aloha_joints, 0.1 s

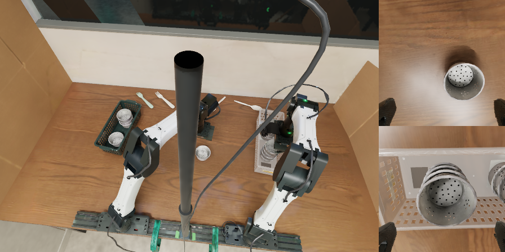R joints -15 114 103 -78 0 -100, 362 -360 159, 2 -1 -100, 99 -13 2, 92. L joints -37 124 115 -72 -3 -27, 373 -12 139, 15 -5 -99, -16 -99 2, 91. Camera -112 -8 930, 56 4 -83, 9 -100 2
[-0.646, 2.156, 1.999, -1.255, -0.047, -0.463, 0.99, -0.262, 1.986, 1.792, -1.368, -0.007, -1.737, 1.00]

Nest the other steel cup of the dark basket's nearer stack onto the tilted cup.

[-0.457, 2.097, 1.969, -1.281, -0.064, -0.588, 1.00, -0.262, 1.986, 1.792, -1.368, -0.007, -1.737, 1.00]
